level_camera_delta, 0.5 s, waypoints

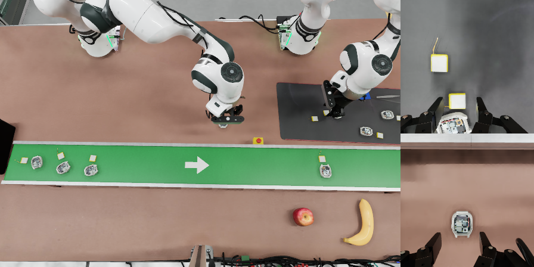R 90 979 425, 0 100 1, -100 0 -1, 58. L 581 1024 477, 0 100 1, -6 -1 100, 50. Camera 1055, -1 94 33, 100 2 0

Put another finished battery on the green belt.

R500500500500500500501 L502514495499500500499
